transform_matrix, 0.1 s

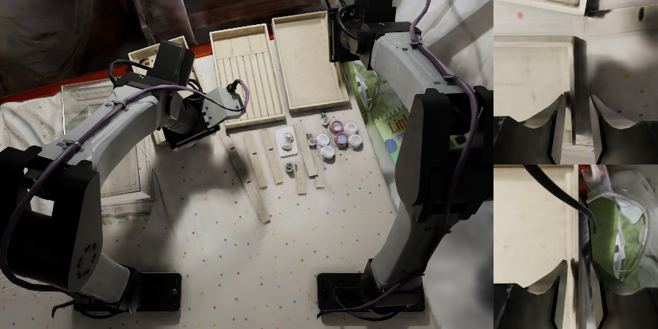R 504 -193 37, 59 9 -80, 15 -99 1, 25. L 310 127 22, 11 -29 -95, -94 -34 -1, 26. Camera 67 5 771, 24 0 -97, 0 -100 0
right matrix: 0.790 0.153 0.594 0.504 0.127 -0.988 0.087 -0.193 0.600 0.007 -0.800 0.037; gripper: 0.025
left matrix: 0.318 -0.942 0.111 0.310 -0.896 -0.337 -0.288 0.127 0.308 -0.008 -0.951 0.022; gripper: 0.026

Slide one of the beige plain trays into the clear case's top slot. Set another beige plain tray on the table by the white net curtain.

right matrix: 0.810 0.154 0.566 0.493 0.126 -0.988 0.089 -0.193 0.573 -0.001 -0.820 0.024
left matrix: 0.319 -0.941 0.114 0.311 -0.897 -0.339 -0.285 0.128 0.307 -0.012 -0.952 0.023
